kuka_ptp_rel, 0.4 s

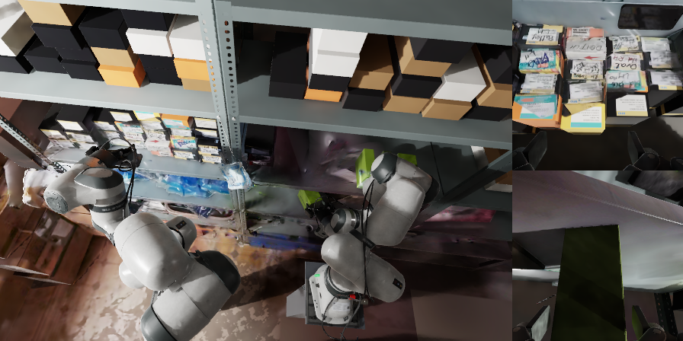R joints -30 64 10 -136 147 114 -22, 435 -291 106, 79 27 -55, -32 95 0, 89. L joints 50 -58 -1 -168 -67 134 -92, 348 522 685, 85 0 -52, 0 100 0, 89. Camera -181 19 1520, 49 2 -87, 7 -100 2

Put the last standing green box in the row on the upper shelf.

R: PTP_REL {A1 -0.01, A2 1.34, A3 0.84, A4 2.19, A5 0.55, A6 1.10, A7 -0.27}
